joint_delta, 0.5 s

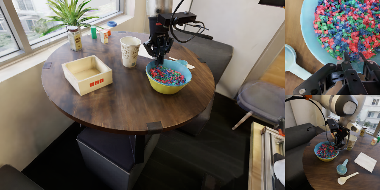R joints -2 26 -1 -84 5 96 21, 624 -10 76, -24 10 -97, 43 90 -1, 20. Camera 424 510 392, 32 -66 -67, -85 -52 10

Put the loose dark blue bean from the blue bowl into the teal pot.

R498496501460505547493499
